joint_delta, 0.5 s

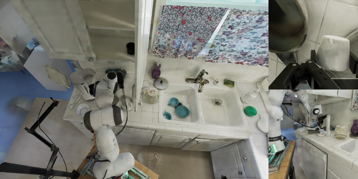R joints 48 29 -11 -107 18 152 -104, 555 443 286, 18 24 -95, -74 -60 -29, 54. Camera 5 -142 1517, 45 27 -85, 52 -85 0

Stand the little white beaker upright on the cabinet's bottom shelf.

R507264500299582634604461
